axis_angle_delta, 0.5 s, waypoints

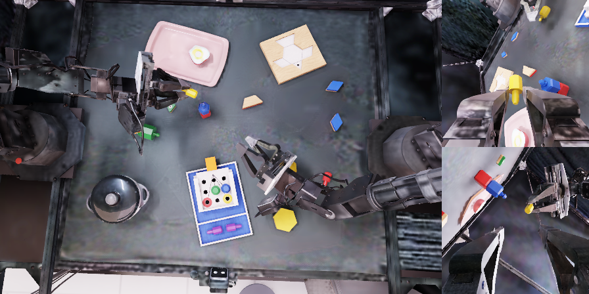R -3 -46 117, 54 81 -21, -43 48 76, 40. L 109 92 139, 7 -91 -40, -54 31 -79, 16. Camera -104 4 708, 15 1 -99, 4 -100 0

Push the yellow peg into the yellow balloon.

right position: 0.4 0.5 -0.3; rotation: 0.68 -0.34 -0.65 0.8; gripper: 4.1
left position: -5.3 -5.5 -0.4; rotation: -0.48 0.73 -0.49 20.1; gripper: 0.1
